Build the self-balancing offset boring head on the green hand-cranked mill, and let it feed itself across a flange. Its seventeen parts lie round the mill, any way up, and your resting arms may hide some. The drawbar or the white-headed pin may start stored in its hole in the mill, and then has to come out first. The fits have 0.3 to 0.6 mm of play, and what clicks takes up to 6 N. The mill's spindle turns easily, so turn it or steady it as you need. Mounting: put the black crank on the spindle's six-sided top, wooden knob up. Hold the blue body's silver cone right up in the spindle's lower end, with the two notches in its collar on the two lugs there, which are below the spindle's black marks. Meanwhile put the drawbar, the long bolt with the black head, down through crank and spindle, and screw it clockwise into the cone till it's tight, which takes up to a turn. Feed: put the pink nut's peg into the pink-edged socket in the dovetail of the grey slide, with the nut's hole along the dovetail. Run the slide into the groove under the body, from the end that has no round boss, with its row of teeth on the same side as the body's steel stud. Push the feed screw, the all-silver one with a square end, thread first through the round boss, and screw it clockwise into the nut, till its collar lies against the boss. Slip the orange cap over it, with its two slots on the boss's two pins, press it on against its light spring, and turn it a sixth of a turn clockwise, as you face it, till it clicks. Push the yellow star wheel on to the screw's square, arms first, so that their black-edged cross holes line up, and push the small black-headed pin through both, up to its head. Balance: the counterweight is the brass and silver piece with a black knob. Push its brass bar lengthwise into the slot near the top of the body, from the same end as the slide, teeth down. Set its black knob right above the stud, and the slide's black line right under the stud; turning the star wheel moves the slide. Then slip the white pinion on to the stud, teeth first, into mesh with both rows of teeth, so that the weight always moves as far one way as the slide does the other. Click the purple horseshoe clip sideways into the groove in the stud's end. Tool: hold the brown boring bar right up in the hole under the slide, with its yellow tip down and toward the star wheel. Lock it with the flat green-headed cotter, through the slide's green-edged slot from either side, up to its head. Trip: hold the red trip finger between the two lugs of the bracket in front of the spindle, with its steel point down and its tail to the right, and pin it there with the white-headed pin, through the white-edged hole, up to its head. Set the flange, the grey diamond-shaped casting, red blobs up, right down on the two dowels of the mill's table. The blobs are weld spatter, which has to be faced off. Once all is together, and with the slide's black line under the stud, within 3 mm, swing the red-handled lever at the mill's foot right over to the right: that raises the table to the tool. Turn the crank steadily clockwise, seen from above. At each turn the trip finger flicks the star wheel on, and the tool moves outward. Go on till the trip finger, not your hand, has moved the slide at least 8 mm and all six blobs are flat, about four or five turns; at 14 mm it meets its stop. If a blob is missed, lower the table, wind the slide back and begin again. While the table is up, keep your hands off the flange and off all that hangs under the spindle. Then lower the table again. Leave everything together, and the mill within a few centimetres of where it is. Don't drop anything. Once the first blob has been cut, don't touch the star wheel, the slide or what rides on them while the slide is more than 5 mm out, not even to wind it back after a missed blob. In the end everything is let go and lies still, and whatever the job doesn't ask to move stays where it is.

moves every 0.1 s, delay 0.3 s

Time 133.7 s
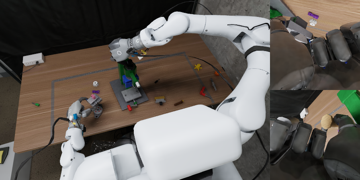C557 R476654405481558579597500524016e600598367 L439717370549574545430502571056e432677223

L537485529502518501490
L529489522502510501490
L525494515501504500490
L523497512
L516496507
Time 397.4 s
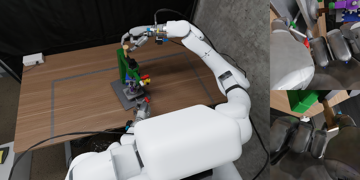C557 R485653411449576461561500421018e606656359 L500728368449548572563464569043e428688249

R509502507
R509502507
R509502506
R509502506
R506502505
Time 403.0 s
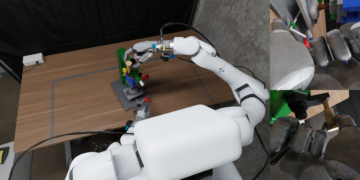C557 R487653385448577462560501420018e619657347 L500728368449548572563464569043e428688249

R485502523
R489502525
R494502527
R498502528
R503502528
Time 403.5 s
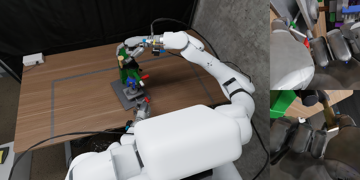C557 R479653395448576461560500420018e609658355 L500728368449548572563464569043e428688249

R507502528
R512502526
R515501525
R520502521
R523502520
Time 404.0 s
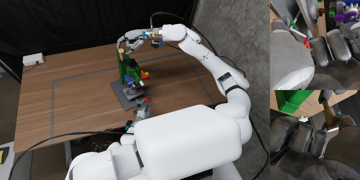C557 R481653407449576461561500421018e606656358 L500728368449548572563464569043e428688249

R526502515
R527502511
R529502506
R529502502
R528502496e516502486
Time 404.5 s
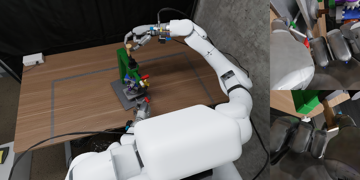C557 R491653413449576461561500421018e609655357 L500728368449548572563464569043e428688249

R526502492e517502484
R524501488
R522501484
R518502481
R515502479
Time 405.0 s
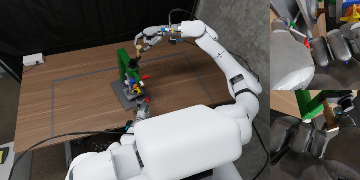C557 R503653410449576460561500421018e617654351 L500728368449548572563464569043e428688249

R510501477
R506501477
R501501476
R498501476
R492501476e505505490
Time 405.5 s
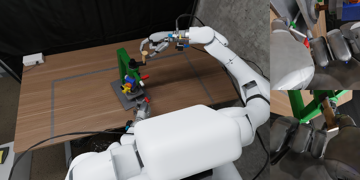C557 R508653397448576461560500420018e626652342 L500728368449548572563464569043e428688249

R488501476e501508494
R482501477
R479501480
R476501485
R474501489
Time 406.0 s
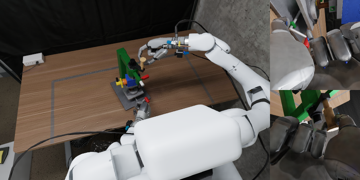C557 R504653388448576462560500420018e628653339 L500728368449548572563464569043e428688249

R473501495
R472502499
R472502504
R473502508
R476502513
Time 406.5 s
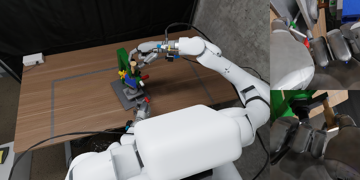C557 R492653383448576461560500420017e623655344 L500728368449548572563464569043e428688249

R478502517
R482502521
R485502523
R490502526
R493502527
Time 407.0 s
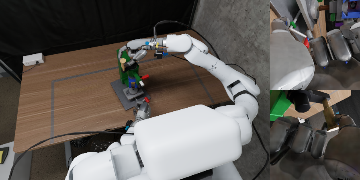C557 R481653390448576461560501420017e613658353 L500728368449548572563464569043e428688249

R499502528
R502502528
R508502527
R511501527
R514501523
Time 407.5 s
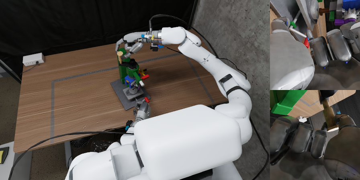C557 R479653402449576461561500421017e606657358 L500728368449548572563464569043e428688249

R515501518
R514501515
R509502510e499502499
R507501508e499503499
R507501507
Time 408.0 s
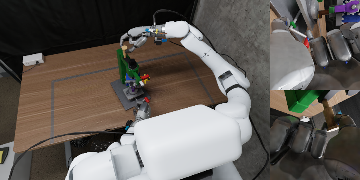C557 R485653411449576461561500421017e606656359 L500728368449548572563464569043e428688249

R509501507
R509501507
R508501507
R508502506
R508502506
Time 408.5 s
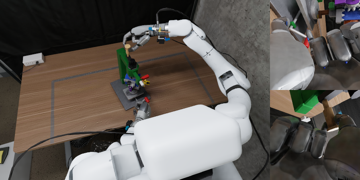C557 R488653412449576461561500421017e606656358 L500728368449548572563464569043e428688249

R506501505
R503501504
R502501504
R502501504
R502501504
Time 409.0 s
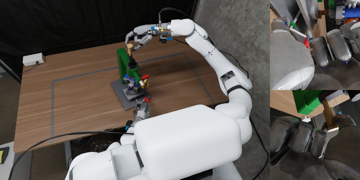C557 R490653413449576461561500421017e607656358 L500728368449548572563464569043e428688250

R502501504
R502501504
R501501503
R501501503 L510497507504505501500
R501501503 L519494513507510503500
R501501503 L528493521510515504500
R501501503 L533492526511518505500
R501501503 L528506523508513504500
R501501503 L521519518505507503500
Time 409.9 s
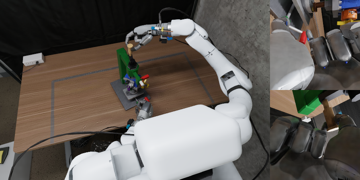C557 R490653413449576461561500421017e607656358 L507726372458540581572461557043e428689253

R501501503 L516531510502503501500
R501501503 L513533507
R501501503 L501526500
R501501503 L491517495
R501501503 L485504492
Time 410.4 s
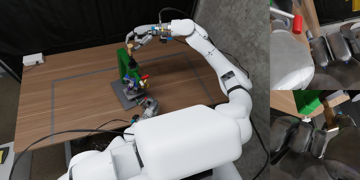C557 R490653413449576461561500421017e607656358 L517734380467531589580459544043e432692260

R501501503 L484497492
R501501503 L487487493
R501501503 L488482494
R501501502 L486483493
R501501502 L485484493
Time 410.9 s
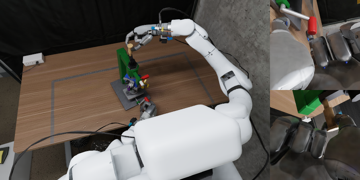C557 R490653413449576461561500421017e607656358 L512736377468532589580459543043e429690258

R501501502 L484486492
R500501502 L483488492
R500501502 L481493491
R500501502 L480496490
R500501502 L481500490
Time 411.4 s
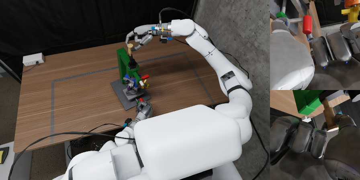C557 R490653413449576461561500421017e607656358 L504730373468532589580459544043e422684254

R500501502 L482502490
R500500502 L484503491
R500500502 L485506492
R500501502 L487508493
R500501502 L490508495
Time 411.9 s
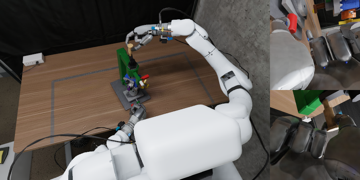C557 R490653413449576461561500420017e607656358 L495729368468531589580459543043e416679250

R500500502 L492507496
L492507497
L495505498
L497503499
hold
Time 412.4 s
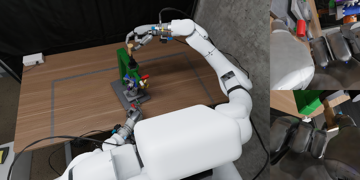C557 R490653413449576461561500420017e607656358 L491733365468531589580459543043e415676248

hold
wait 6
L503492502
L505485504
L505476501499497499500
L501472498498495499500
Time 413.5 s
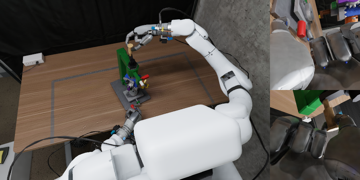C557 R490653414449576461560500420017e607656358 L490733365467532589580460544043e414676248

L509481493493489496500
L516491491489483494500
L521495491491485494500
L519495492493489495500
L511498495496494497500
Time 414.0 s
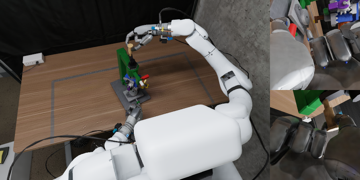C557 R490653414449576461560500420017e607656358 L492726364454541579571463560043e415676247

L507497498
L503499499
L502499499
L502499499
L502499499
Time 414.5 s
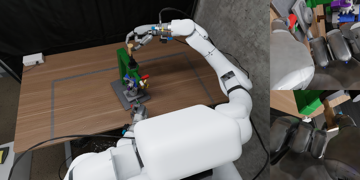C557 R490653414449576461560500420017e607656358 L496725362449548571562463569043e423683246

L502499499
L502499499
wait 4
R500500501
hold
R500500500500500500532
R500500500500500500532
R500499499500499500518
R499499498
R498498497
R498498496
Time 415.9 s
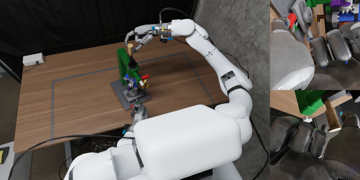C557 R491654415449577461560499420043e608655358 L496725362449548571562463569043e423683246

R498497496
R502491499
R506485502
R512475508
R516470511
R514472511
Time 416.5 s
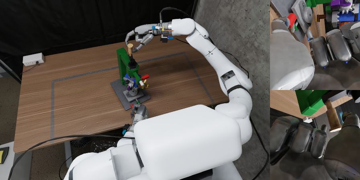C557 R492653415449577461560499420043e607654359 L496725362449548571562463569043e423683246

R511477508
R505486502
R501492499
R499496497
R499497496
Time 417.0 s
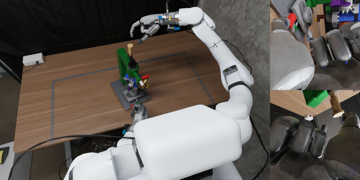C557 R498643421449577461560499420043e607650361 L496725362449548571562463569043e423683246

R498497496
R498497496
R498497496
R498497496
R498497496
R498498497
R499499498
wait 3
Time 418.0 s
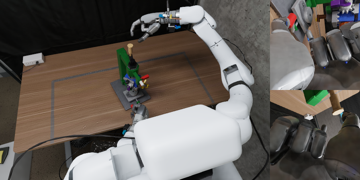C557 R498642420449577461560500420043e607649361 L496725362449548571562463569043e423683246

hold
hold
hold
hold
hold
